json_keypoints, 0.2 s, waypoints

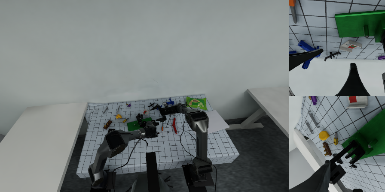R 421 -83 129, 16 79 -59, -56 -43 -71, 100. L 348 -23 131, 68 6 -73, -7 100 1, 45. Camera -113 7 984, 66 -1 -75, -5 -100 -3
{"right": {"points": [402.4, -177.8, 200.0, 454.5, -57.3, 172.0, 387.6, -108.5, 86.0]}, "left": {"points": [265.8, -30.3, 218.5, 345.3, 9.2, 131.5, 350.0, -55.2, 130.6]}}

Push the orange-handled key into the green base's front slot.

{"right": {"points": [402.4, -177.8, 200.3, 454.4, -57.2, 172.3, 387.7, -108.6, 86.2]}, "left": {"points": [253.2, -61.2, 194.3, 338.6, -34.8, 109.7, 338.0, -89.0, 109.5]}}
